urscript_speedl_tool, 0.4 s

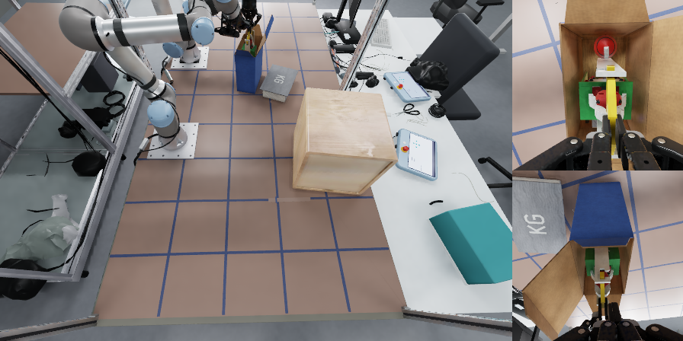R -69 581 1101, 15 77 63, -97 0 23, 0. L -24 660 1244, 1 100 -1, 97 -1 -24, 8. Camera 993, 2 87 49, 100 -2 0

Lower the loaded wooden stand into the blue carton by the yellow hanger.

speedl(in_tool([0.000, 0.000, 0.000, 0.00, 0.00, 0.00]), a=5) # right
rq_move(255) # right
speedl(in_tool([0.000, 0.001, 0.055, 0.00, 0.00, 0.00]), a=5) # left
rq_move(254) # left
